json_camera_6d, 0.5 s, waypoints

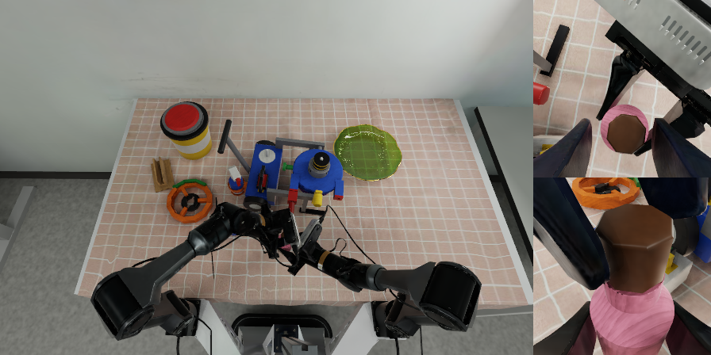R 56 197 870, -72 -21 66, 56 -74 38, 46. L 47 160 805, 53 33 78, 15 87 -47, 41. Camera 947, -2 -47 -88
{"right": {"position": [0.056, 0.197, 0.870], "rotation": [-0.409, -0.639, -0.652, 0.558, -0.740, 0.375], "gripper": 0.046}, "left": {"position": [0.047, 0.160, 0.805], "rotation": [0.833, -0.365, -0.416, 0.146, 0.870, -0.471], "gripper": 0.041}}

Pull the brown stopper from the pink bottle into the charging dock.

{"right": {"position": [0.056, 0.197, 0.870], "rotation": [-0.408, -0.639, -0.652, 0.558, -0.740, 0.376], "gripper": 0.000}, "left": {"position": [0.048, 0.161, 0.808], "rotation": [0.832, -0.356, -0.425, 0.139, 0.876, -0.462], "gripper": 0.035}}
